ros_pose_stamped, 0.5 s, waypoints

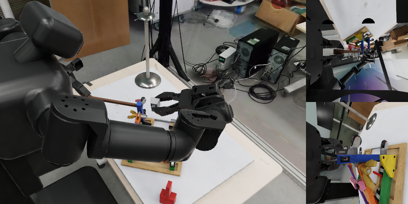R 403 15 197, -52 73 -44, -71 -66 -25, 43. L 195 239 187, 24 -96 -13, -18 -18 97, 22. Camera -52 -630 977, 40 59 -70, 83 -56 0
right_pose: {position: {x: 0.4026, y: 0.0149, z: 0.1967}, orientation: {x: -0.800, y: 0.279, z: 0.433, w: 0.307}}
right_gripper: {position: 0.0432}
left_pose: {position: {x: 0.1949, y: 0.2390, z: 0.1867}, orientation: {x: 0.752, y: 0.007, z: 0.152, w: 0.641}}
left_gripper: {position: 0.0220}

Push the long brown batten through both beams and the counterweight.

right_pose: {position: {x: 0.4030, y: 0.0138, z: 0.1966}, orientation: {x: -0.804, y: 0.279, z: 0.430, w: 0.303}}
right_gripper: {position: 0.0000}
left_pose: {position: {x: 0.2112, y: 0.2228, z: 0.1876}, orientation: {x: 0.752, y: 0.006, z: 0.152, w: 0.642}}
left_gripper: {position: 0.0000}
